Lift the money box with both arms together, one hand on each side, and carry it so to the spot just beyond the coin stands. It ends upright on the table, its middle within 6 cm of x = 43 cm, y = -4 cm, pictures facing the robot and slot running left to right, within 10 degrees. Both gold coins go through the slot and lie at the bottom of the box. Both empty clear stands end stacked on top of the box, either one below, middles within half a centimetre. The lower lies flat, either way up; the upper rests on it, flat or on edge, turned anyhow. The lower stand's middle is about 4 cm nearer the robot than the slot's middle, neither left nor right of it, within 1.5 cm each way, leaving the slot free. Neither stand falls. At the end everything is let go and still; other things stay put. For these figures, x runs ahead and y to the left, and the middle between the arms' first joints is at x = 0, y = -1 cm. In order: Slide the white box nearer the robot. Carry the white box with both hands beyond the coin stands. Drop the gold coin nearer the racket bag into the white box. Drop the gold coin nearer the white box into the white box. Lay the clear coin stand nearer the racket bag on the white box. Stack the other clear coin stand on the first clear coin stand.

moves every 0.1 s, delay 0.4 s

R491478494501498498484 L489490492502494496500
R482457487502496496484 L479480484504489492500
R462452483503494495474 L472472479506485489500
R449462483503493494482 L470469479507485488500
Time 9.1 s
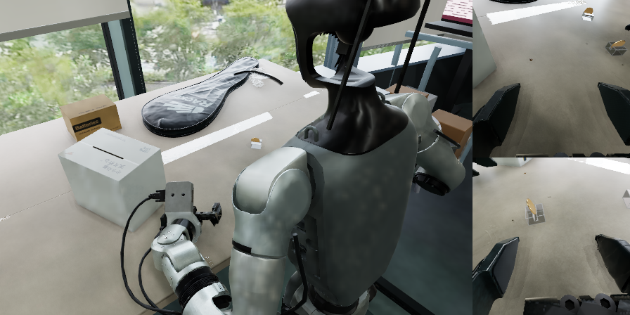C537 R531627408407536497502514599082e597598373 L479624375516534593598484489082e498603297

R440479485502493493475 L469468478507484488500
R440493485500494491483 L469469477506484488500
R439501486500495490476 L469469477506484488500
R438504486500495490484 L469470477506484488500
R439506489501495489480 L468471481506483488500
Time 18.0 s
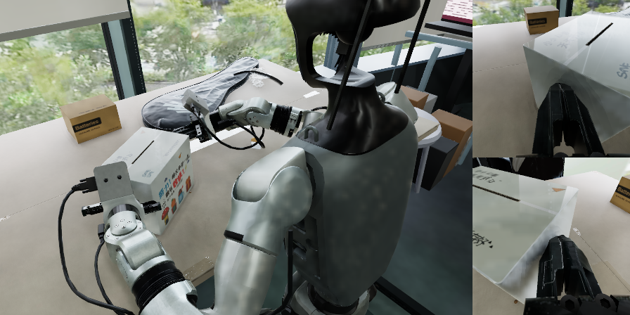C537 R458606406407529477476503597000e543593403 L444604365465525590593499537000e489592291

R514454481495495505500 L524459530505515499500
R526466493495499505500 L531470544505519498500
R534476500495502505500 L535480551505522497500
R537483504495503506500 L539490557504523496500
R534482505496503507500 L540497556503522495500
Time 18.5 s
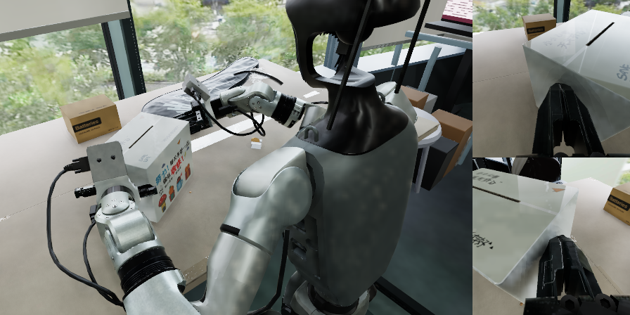C537 R460595407406528480480504598000e545591405 L444594368468526591594499534000e484588292

R532481507496503508500 L542499556502523495500
R531480508497503508500 L545502556501523495500
R530484507497505509500 L546506558500525496500
R529487507497506509500 L547510559500527496500
R517494501498501510500 L542518545499522496500
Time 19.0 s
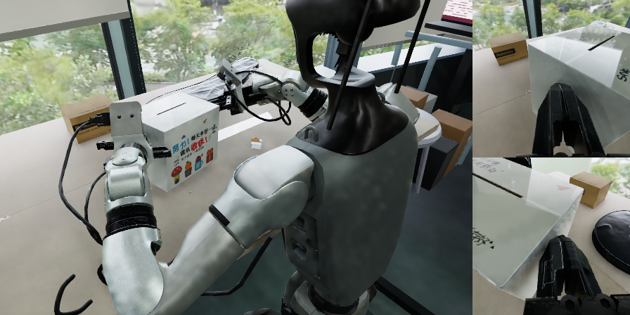C537 R479593422405531503504504600000e559593407 L452586389488521597599499513000e472586305

R506499496499495510500 L538523532500516497500
R494505489500491511500 L532526518501512497500
R490510486500491510500 L530520513504511497500
R486510481499490508500 L526510509506511498500
R486507480499490507500 L525500510508511499500
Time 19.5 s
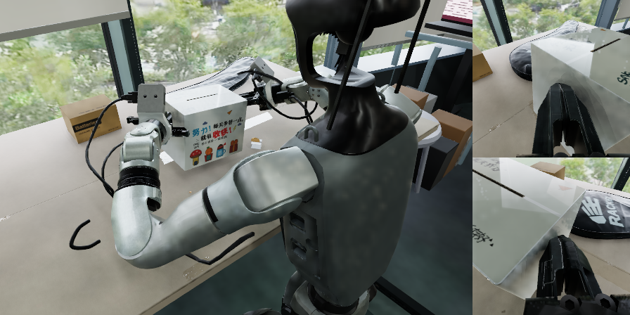C537 R496596435408532524527505596000e571596404 L461591411507523597600497493000e467589324

R489505481498491505500 L524494509507510499500
R491508480497492503500 L523498507503509498500
R495508485497494500500 L514500503500505499500
R499508491498497498500 L505501501499502500500
R507508500498499497500 L494503495498500501500
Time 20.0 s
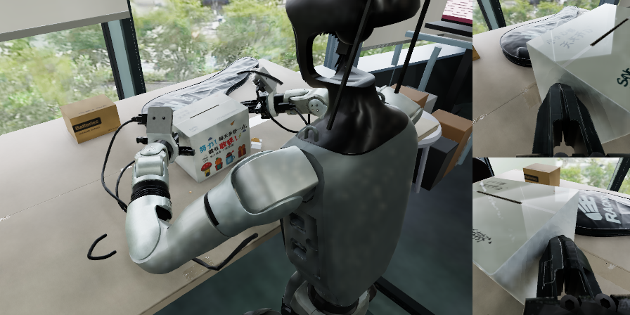C537 R497602438407526527529504596000e573599400 L463604412509526596600497492000e470594326

R515509509499501497500 L483504490497498502500
R512509507 L485502492498498502500
R508505507 L488496498500498502500
R504500504 L497494502
R504501502 L498495502
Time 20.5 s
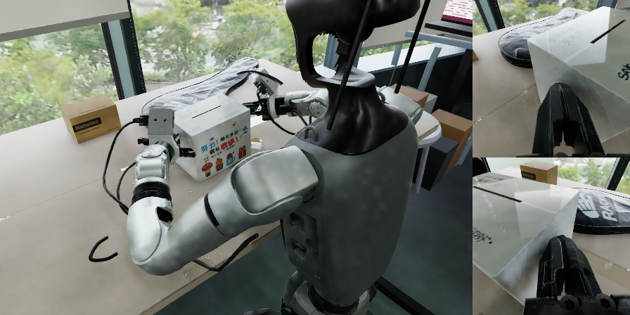C537 R498604439408528527529502596000e574599400 L463605412510526596600497491000e470594325

R504502502 L499494503
R503502502 L498494503
R502501501 L498496502
L499498501
hold
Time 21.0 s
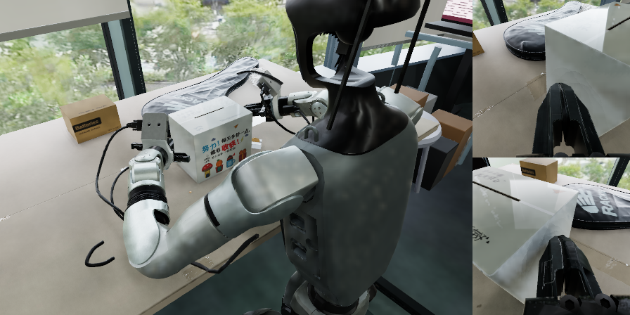C537 R500605439408529527529503596000e575599399 L460606410508528596600497493000e470594324

hold
hold
hold
R521509505497497488514 L496492489500508500500
R543518509494493477508 L491484479501517500500
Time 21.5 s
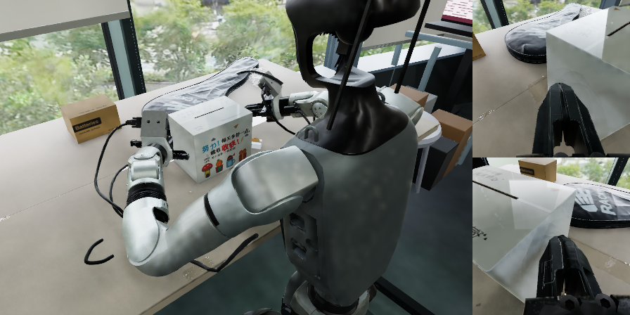C537 R501606440408529527529503596000e576598400 L460605410508527596600498492000e469593324

R539535503492492473526 L494475476502523500535
R521547492490493476521 L502469478502525499535
R507536491493496486513 L510468480502525499540
R504518498497498493500 L514468482501525498540
R502504501 L511480489501516498540
R501501501 L505492495500507498524
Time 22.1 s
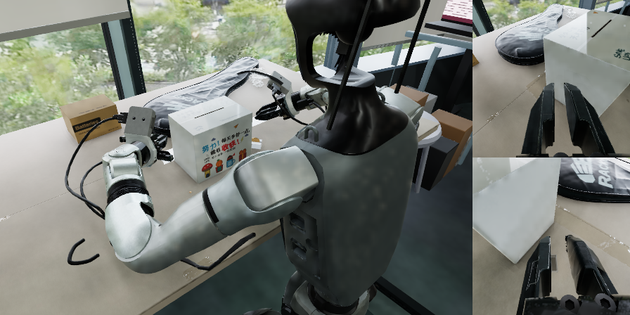C537 R513613442416552519523501597022e582592403 L458599404527527592596500472019e467588322

L502501498500501498508
R499499501
hold
hold
hold
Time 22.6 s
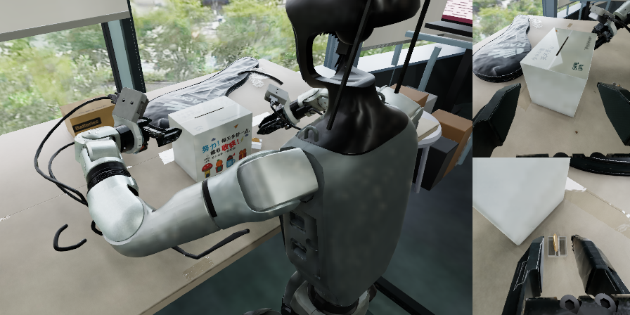C537 R514620440421560513520504598029e581592404 L461589399549526583586500449081e464582324

hold
hold
hold
R498507500501502500489
R497515500501503500489
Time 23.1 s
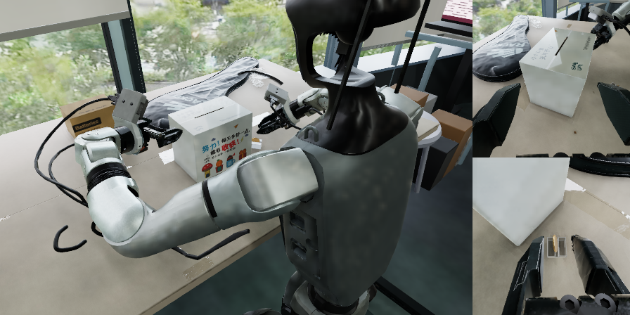C537 R514620440421560514520504598029e581592404 L461589399550525583586499449081e464582324

R497518500500502500491
R499517500
R499514500
R498513499
R499509499500500500483
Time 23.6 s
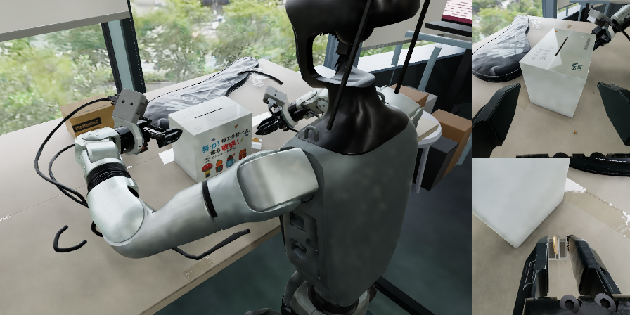C537 R513622440421559515521503598018e580593403 L461589399550525583586499449081e464582324

R499505499500500500483
R499502498500500500495
R500503498
R500502498
R500502497
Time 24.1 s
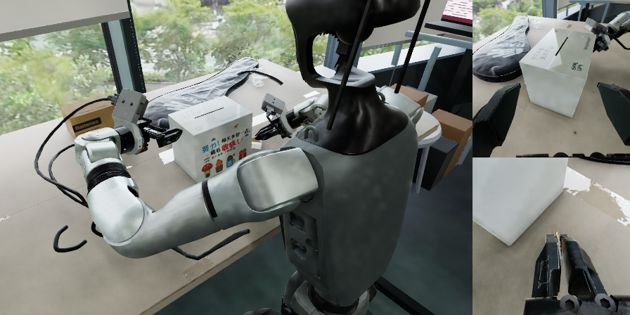C537 R513627440421560516522503598003e579595402 L461589399550525583586499449081e464582324

R500495497
R500488497
R500473499
R499460501
R495448499501491500499
R493443497502481499499
R492440496502474498499
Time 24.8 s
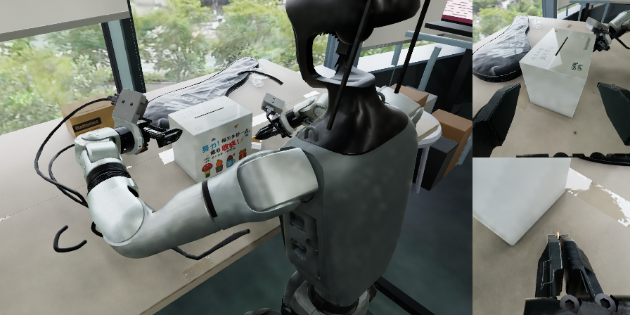C537 R513625440422561516522503598001e579593403 L461589399550525583586499449081e464582324

R492442495501472497499
R485451491502471496499
R480460489503471495499
R467480481503471495499
R458494476503472495499
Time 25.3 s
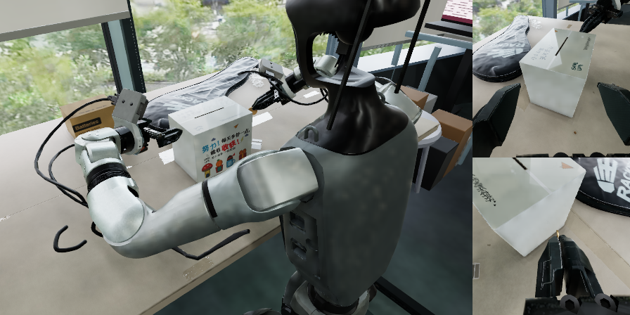C537 R510600439420560500499498600001e576581411 L461589399550525583586499449081e464582324

R457505476504474495499
R462506481505476496499
R476512490503486497499
R488517497502495498499
R497512501
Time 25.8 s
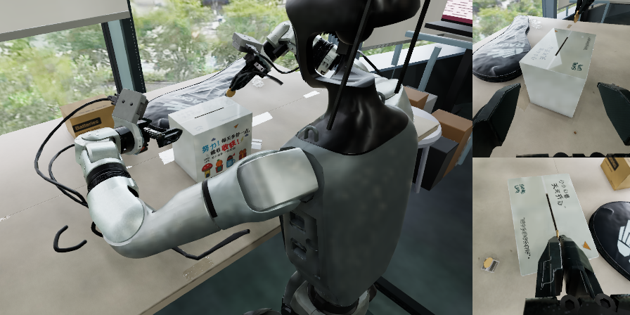C537 R495586431431564467453495588001e559569416 L461589399550525583586499449081e464582324

R497503500
R498498500
R498497500
R498497500
R498497500
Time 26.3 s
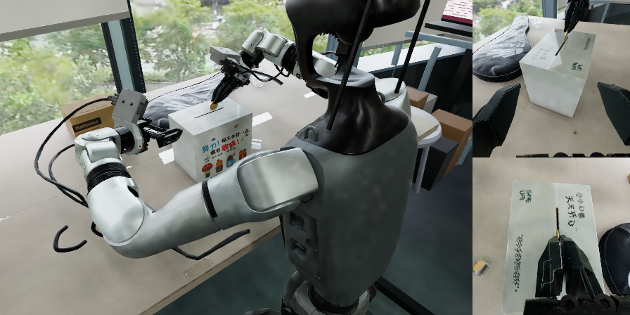C537 R487592427440568458439494579001e547568415 L461589399550525583586499449081e464582324

R498497500
R499497500
R499498500
hold
hold
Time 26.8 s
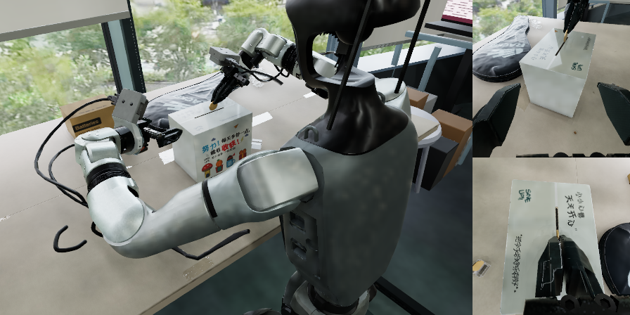C537 R487592427440568458439494579001e547568415 L461589399550525583586499449081e464582324

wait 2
R500501499
R500503499
R499508499
R500513500
R500515500
R500515501
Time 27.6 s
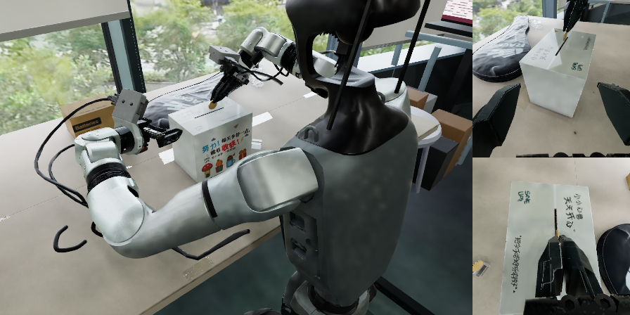C537 R486591427439568459439493579001e547568414 L461589399550525583586499449081e464582324

R501510501
R501506501
R502504501
R502504501
R502503501
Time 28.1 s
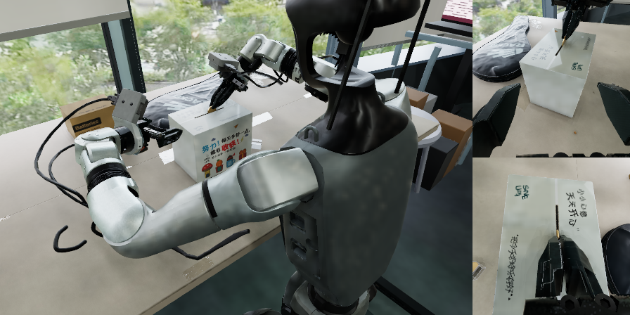C537 R486596427439568458438493578001e546570414 L461589399549525583586499449081e464582324

R502503501
R501502501
hold
hold
hold
hold
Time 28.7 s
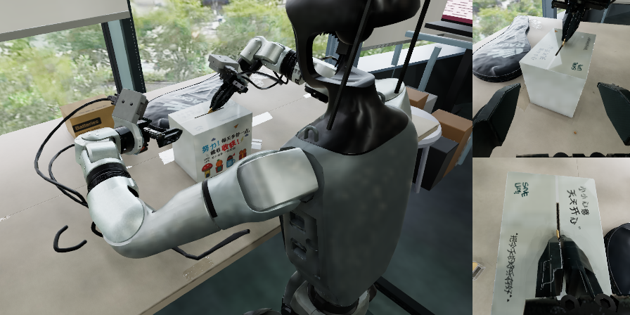C537 R486596427439568458439493579001e546570414 L461589399549525583586499449081e464582324

R500500500500500500514
R500500500500500500512
R500500500500500500508
hold
hold
hold
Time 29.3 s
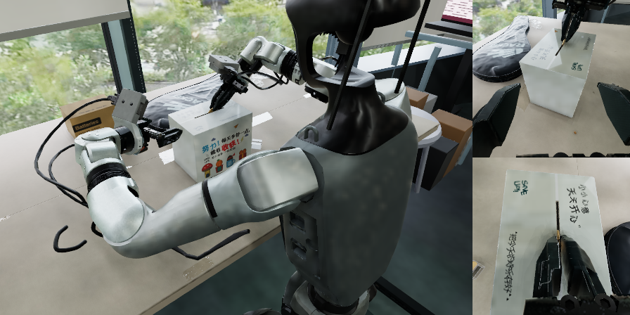C537 R486597427439568459439493579007e546570414 L461589399549525583586499449081e464582324

R500494500500500500512
R500488500500500500512
R518486484498506501507
R536486469497513502500
R545490449496514503500
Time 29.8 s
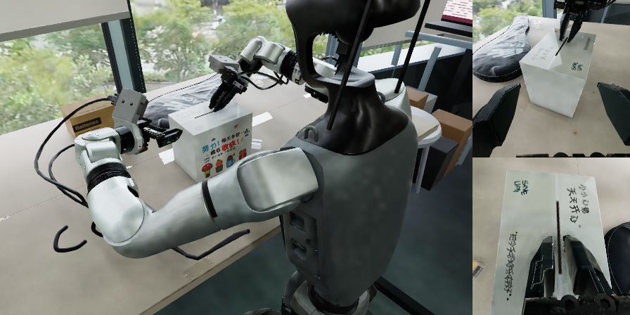C537 R486597427439568458439493579014e548571414 L461589399549525583586499449081e464582324

R541489441495513504500
R540508452496515504500
R537525462496517504500
R532539472497518505505
R527542479499519505505e545530455
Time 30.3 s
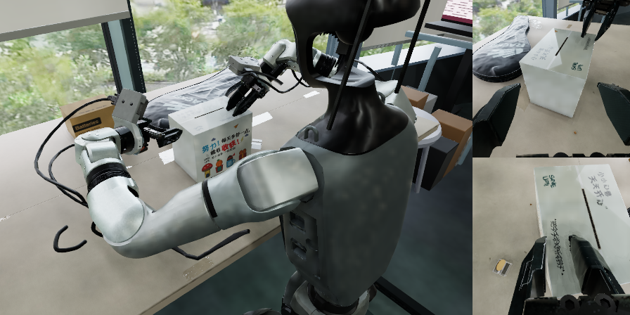C537 R499595417434567466452497588023e566576414 L461589399549525583586499449081e464582324

R518540488500516505500e536520459
R510536492501512505500
R503521498502506504500
R501510500502503501500
R500502501
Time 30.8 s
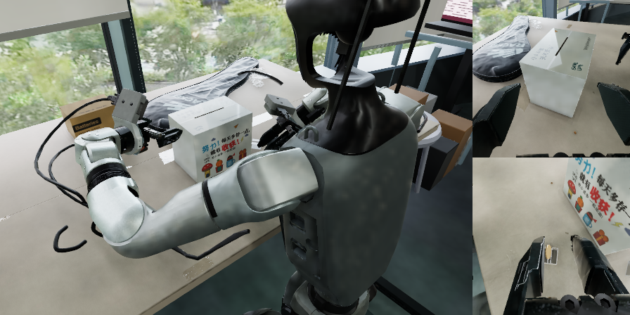C537 R515612402425563480478505597028e587590401 L461589399549525583586499449081e464582324

R501502500
R502502499
R502502499
R502502499
hold
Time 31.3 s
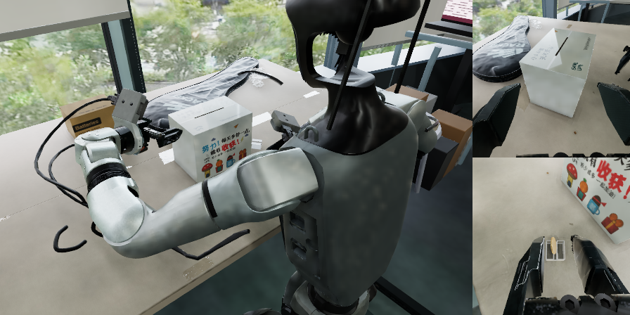C537 R516619400421559487485503599028e592593393 L461589399549525583586499449081e464582324

hold
hold
hold
R498508499500502500490
R497516499500505500490
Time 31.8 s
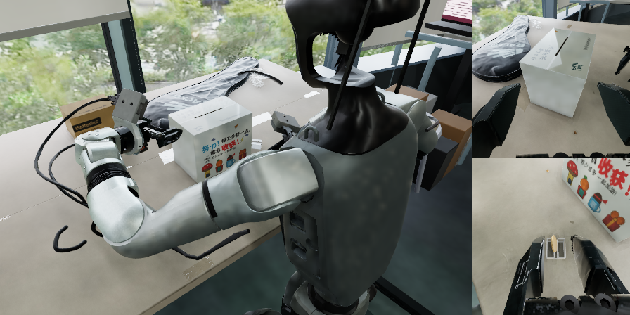C537 R516619400421560487486503599028e592593393 L461589399549525583586499449081e464582324

R497519499500504500491
R498517500
R498514500
R498513499
R499509499499500500484
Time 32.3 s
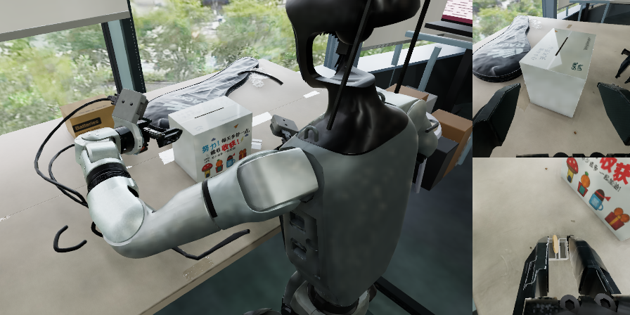C537 R515622400421560489489503599018e592595392 L461589399549525583586499449081e464582324

R499505499499500500484
R500502499
R500502499
R500502499
R501502499
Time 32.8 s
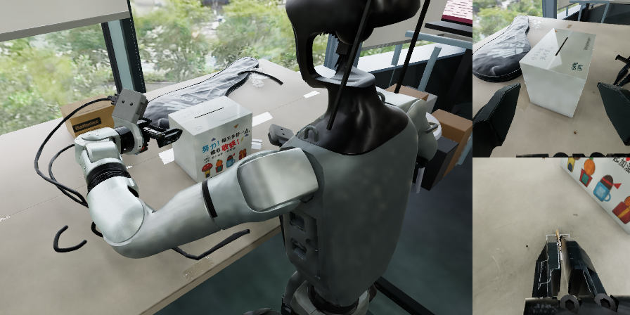C537 R515627400420560491490503599003e592596390 L461589399549525583586499449081e464582324

R501495499
R501488500
R499471502
R495456503
R487445510503491500499
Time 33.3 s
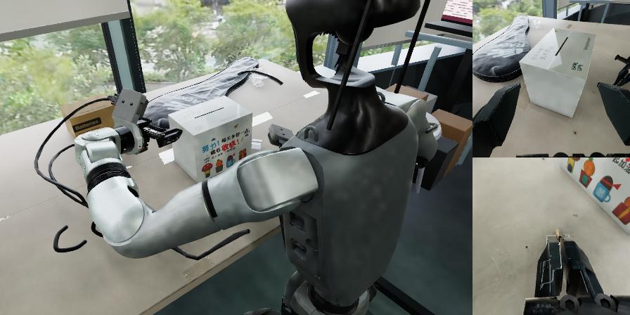C537 R514627400420559491490503599001e591596391 L461589399549525583586499449081e464582324

R481441516504483498499
R477441522504479496499
R477445524501481495499
R471455529501480495499
R465461535502480496499
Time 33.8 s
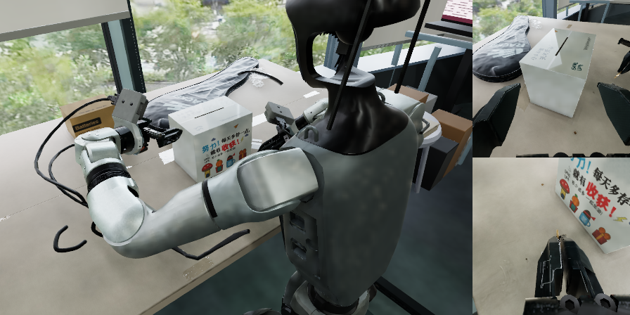C537 R511611403421560488484499599001e585592399 L461589399549525583586499449081e464582324

R459481546504480496499
R457498549505479495499
R471514541505487496499
R489521530504497497499
R500513517
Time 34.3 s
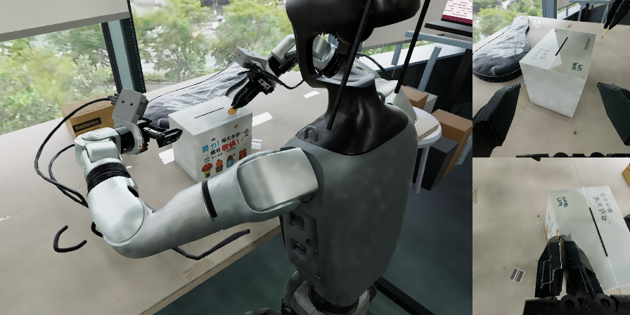C537 R497587414431563465450494587001e566572416 L461589399549525583586499449081e464582324

R498500506
R498494502
R498493501
R498493500
R498492500
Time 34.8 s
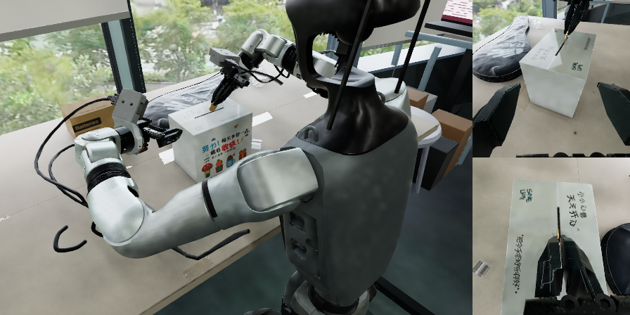C537 R487593427440568458439495579001e547568415 L461589399549525583586499449081e464582324

R498493500
R498494500
R499496500
R499497500
R499498500
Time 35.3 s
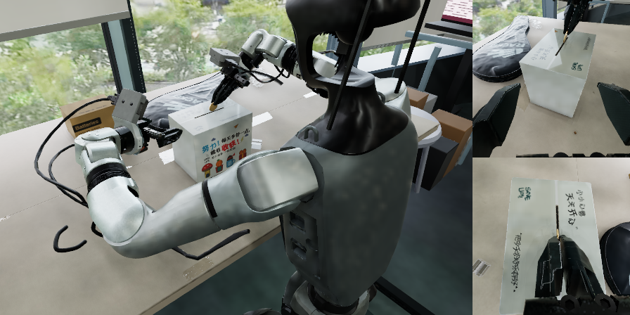C537 R487593427440568458438494579001e547567415 L461589399549525583586499449081e464582324

hold
hold
hold
hold
R500502499
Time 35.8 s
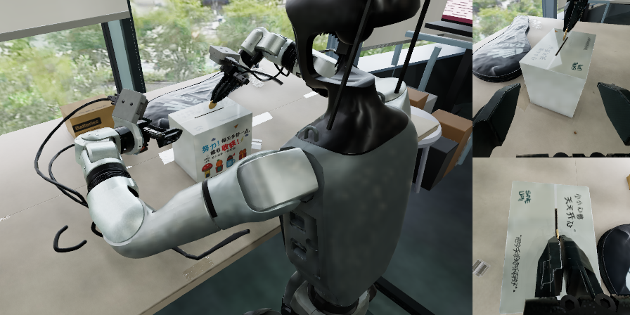C537 R487591427440568458438493578001e547567415 L461589399549525583586499449081e464582324

R499504499
R499508499
R499513500
R500516501
R500515501
R501511502
R501507501
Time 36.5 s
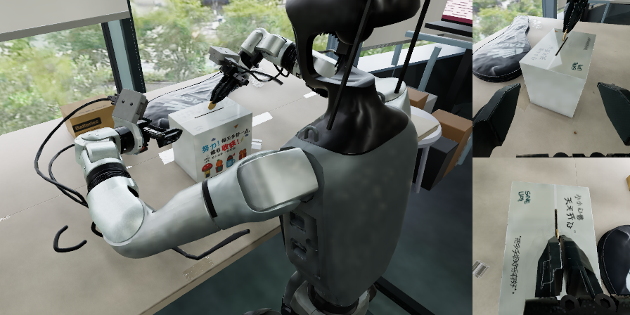C537 R486592427439567458438493578001e547567415 L461589399549525583586499449081e464582324

R501505501
R501505501
R501505501
R501505501
R501504501
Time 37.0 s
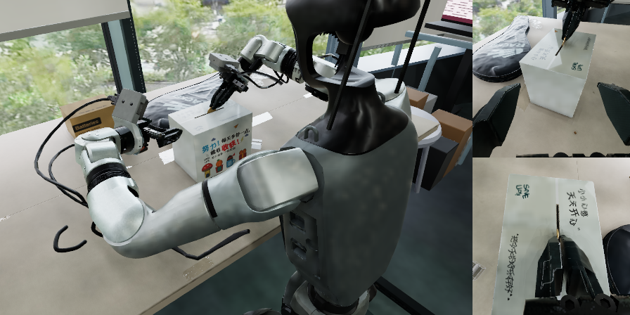C537 R486596427439567458438493578001e547569414 L461589399549525583586499449081e464582324

R501502500
hold
hold
hold
hold
R500500501500500500514
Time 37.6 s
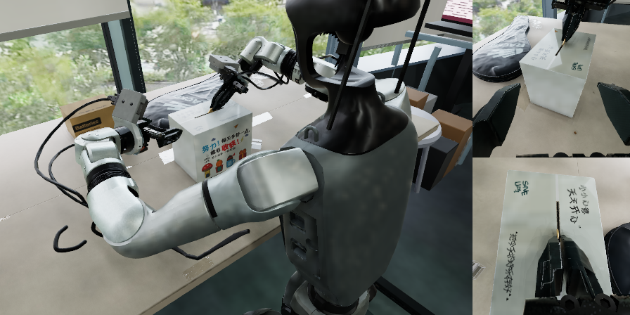C537 R486597427439567458438493578001e546570414 L461589399549525583586499449081e464582324

R500500501500500500511
R500500501500500500507
hold
hold
hold
R500493500501499500513
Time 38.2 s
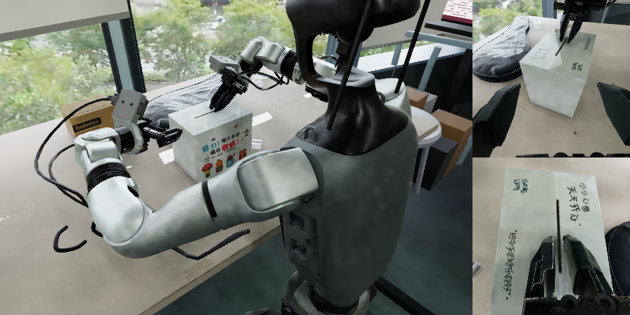C537 R486597427439568458439494579011e547570414 L461589399549525583586499449081e464582324

R500487500500500500513
R524489511499510501507
R548494523497521502500
R561494524495526504500
R556490518495525505500
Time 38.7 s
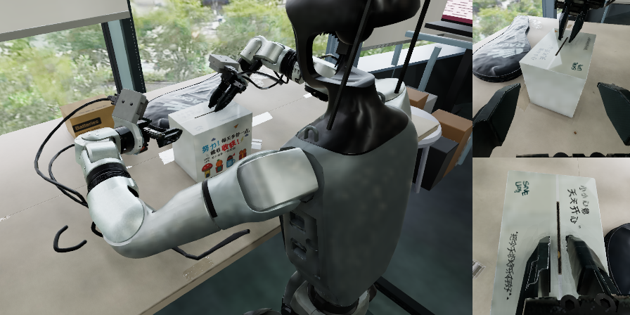C537 R486596427440568458437493578020e549570414 L461589399549525583586499449081e464582324

R550504518495528506500
R543520518495531506500
R524540510496531507507
R508548507498530506507
R495548503499527506522e509531484
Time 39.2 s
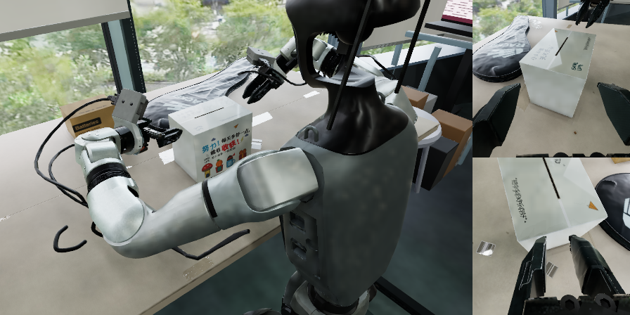C537 R509596437428566478468497595024e571573415 L461589399549525583586499449081e464582324

R492545502499525504519e500531485
R495528501499516502510
R500512500500507500500
R505502503
R504502500
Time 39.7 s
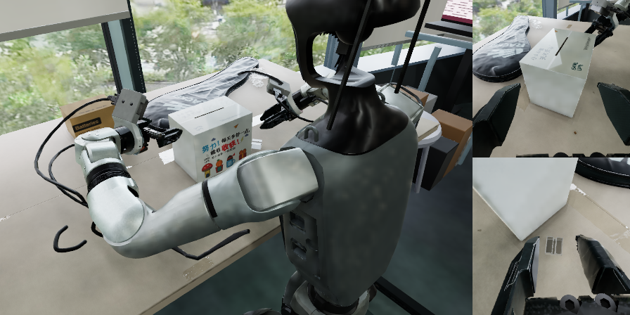C537 R515617440421561508512502599043e584584407 L461589399549525583586499449081e464582324

R504502501
R504502501
R503501501
R502500501
hold
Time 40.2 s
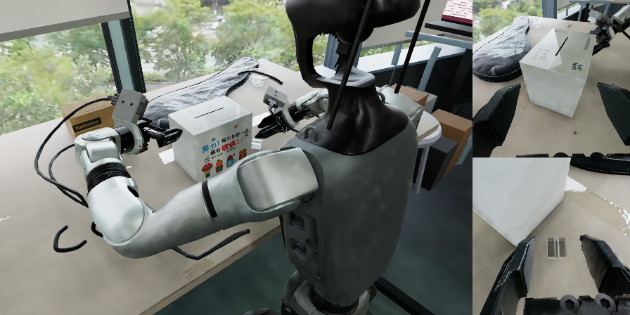C537 R514622440421560515521503598048e583588405 L461589399549525583586499449081e464582324

hold
hold
hold
R497510500
R494519500500501500500
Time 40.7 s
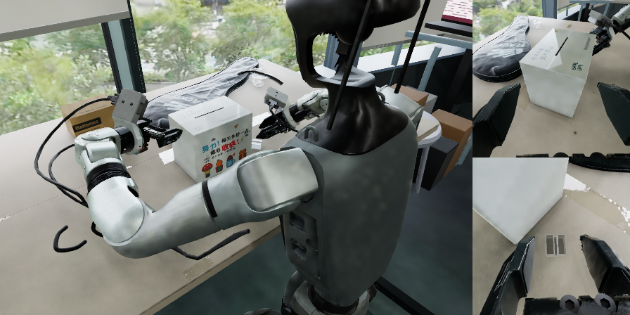C537 R514622440422560516522503598048e583588405 L461589399549525583586499449081e464582324

R494522501500501500494
R495520502501501500494
R496516502501500500493
R496514501
R497509500501499500476
R497504499500499500478
R497501499500499500488
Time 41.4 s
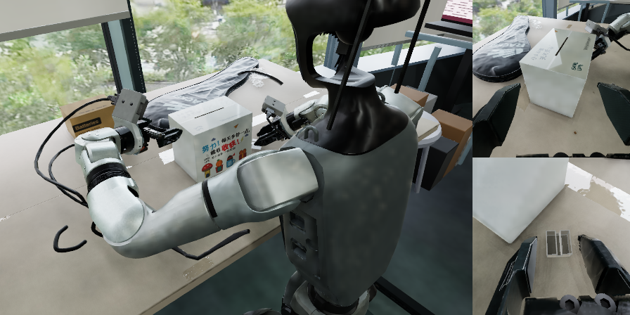C537 R513629440422560516523504597042e581591404 L461589399549525583586499449081e464582324

R497501498500499500491
R497501498500499500491
R497501498500499500491
R498495498
R499489499
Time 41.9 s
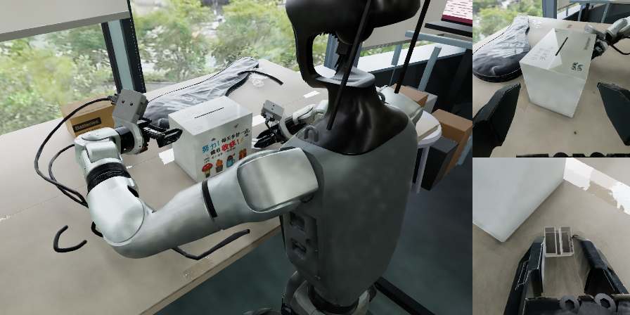C537 R513632440422560517524503597027e580592404 L461589399549525583586499449081e464582324

R499472499
R498456500
R498442499500497502490
R498436498499495502490
R499432497499494501490
R499432496498494501490
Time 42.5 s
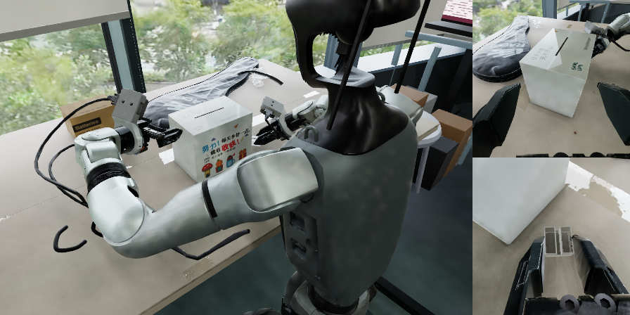C537 R512627440423561517523502597027e580590405 L461589399549525583586499449081e464582324

R489443485498493500490
R478453475497493500490
R466475463497493499490
R459494457497494498490
R457506455498494498490
